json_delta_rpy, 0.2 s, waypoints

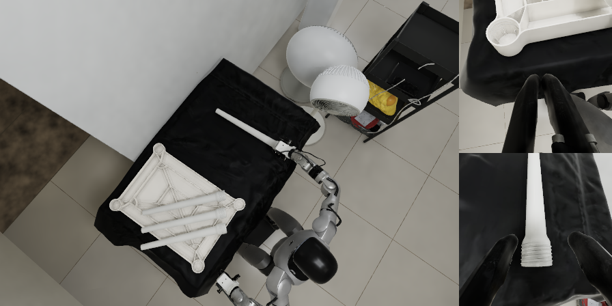R 396 -323 83, 77 -3 -64, 24 -91 33, 60. L 143 306 63, 72 5 -69, 4 -100 -3, 0. Camera 279 118 1455, 18 -16 -97, -68 -73 0

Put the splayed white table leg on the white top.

{"right": {"position": {"x": 3.3, "y": -7.0, "z": -33.2}, "rotation": {"roll": -0.3, "pitch": 0.3, "yaw": -0.1}, "grip": 0.87}, "left": {"position": {"x": -0.3, "y": -0.2, "z": -0.1}, "rotation": {"roll": 0.0, "pitch": 0.1, "yaw": 0.0}}}
